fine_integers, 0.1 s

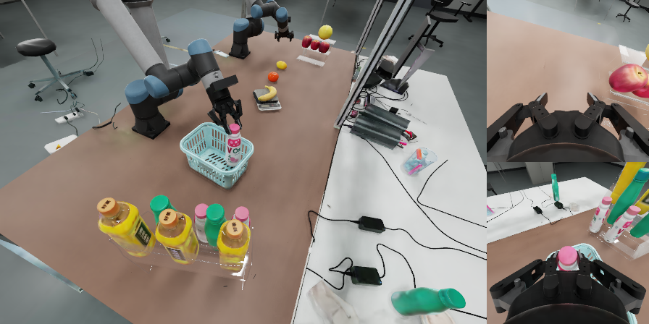R 507 -577 261, 63 -31 -71, -44 -90 -1, 37. L 319 694 132, 4 65 -76, 97 16 18, 85. Camera 755 -1085 759, -23 59 -78, 90 43 7
50669,-57668,26052,26854,-6305,11100,3678,31873,69434,13171,-16299,-20471,-7965,8470

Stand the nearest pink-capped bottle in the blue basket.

50669,-57668,23801,26838,-6283,11121,7,31852,69444,13154,-16308,-20467,-7972,8452
